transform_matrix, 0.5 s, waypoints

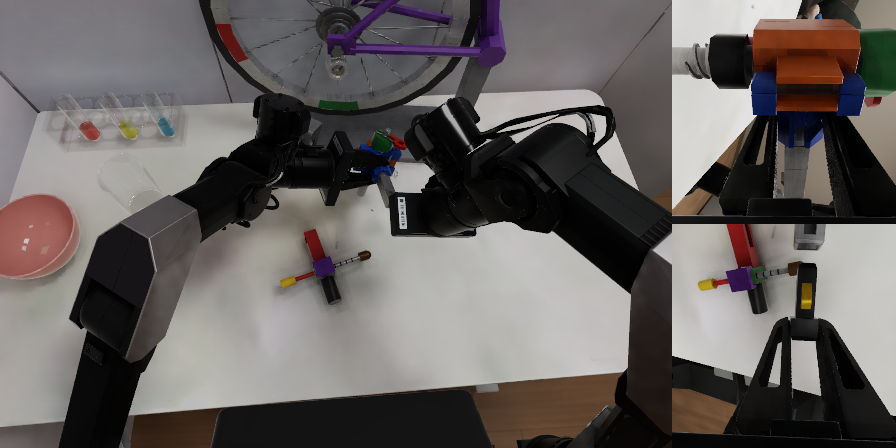R 314 -112 177, 23 31 -92, 4 -95 -30, 15. L 432 -91 135, 13 -93 -35, 31 -29 91, 30. Camera 87 -3 696, 42 -3 -91, -7 -100 0
right matrix: 0.972 0.044 0.231 0.314 -0.030 -0.952 0.306 -0.112 0.233 -0.304 -0.924 0.177; gripper: 0.015
left matrix: 0.944 0.305 0.128 0.432 0.222 -0.295 -0.930 -0.091 -0.246 0.906 -0.346 0.135; gripper: 0.030

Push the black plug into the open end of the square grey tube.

right matrix: 0.974 0.045 0.224 0.315 -0.023 -0.956 0.292 -0.110 0.227 -0.290 -0.930 0.176; gripper: 0.000
left matrix: 0.944 0.305 0.126 0.432 0.220 -0.296 -0.930 -0.091 -0.246 0.905 -0.346 0.135; gripper: 0.000
